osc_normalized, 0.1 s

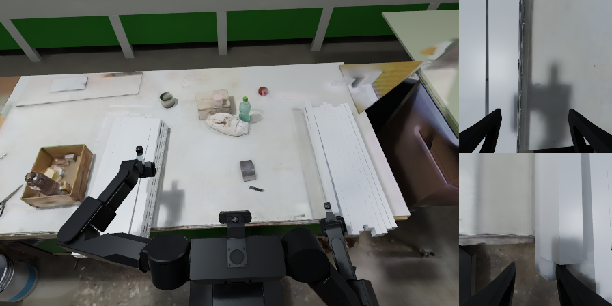R 216 -461 78, 49 -33 -81, -1 -93 37, 40. L 453 395 205, 36 -12 -93, 0 -99 13, 66. Camera -156 16 1273, 55 -1 -84, -4 -100 -2

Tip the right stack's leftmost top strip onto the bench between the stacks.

[-0.017, -0.010, 0.000, 0.000, 0.000, 0.000, 0.19, -0.029, -0.028, 0.046, -0.109, 0.002, 0.009, -0.44]
